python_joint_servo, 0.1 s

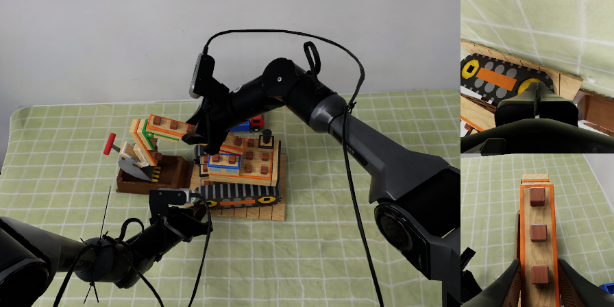R joints 31 123 -109 48 53 -68, 395 104 196, 8 76 -64, 99 -11 0, 31. L joints -30 102 -21 4 -42 -33, 299 101 40, 66 -46 -59, 25 88 -41, 0. Camera 13 -3 711, 54 5 -84, 1 -100 -5
right.servo_j([0.546, 2.148, -1.903, 0.836, 0.930, -1.185])
right.gripper.move(0.031)
left.servo_j([-0.529, 1.787, -0.364, 0.073, -0.740, -0.571])
left.gripper.move(0.000)

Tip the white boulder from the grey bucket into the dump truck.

right.servo_j([0.547, 2.151, -1.913, 0.832, 0.944, -1.163])
right.gripper.move(0.027)
left.servo_j([-0.510, 1.785, -0.371, 0.065, -0.730, -0.570])
